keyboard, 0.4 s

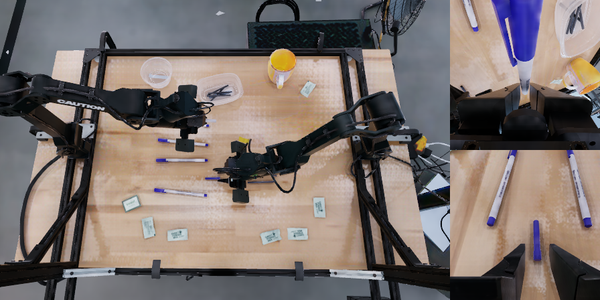R -18 940 220, -77 64 -2, -2 0 100, 20. L -70 837 362, 59 76 26, 6 -37 93, 8. Camera 972, -1 95 31, 100 1 0

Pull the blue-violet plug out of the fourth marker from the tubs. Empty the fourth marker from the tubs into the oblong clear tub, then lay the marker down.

L> a14 r15 s44 k18 q1 l10 x8
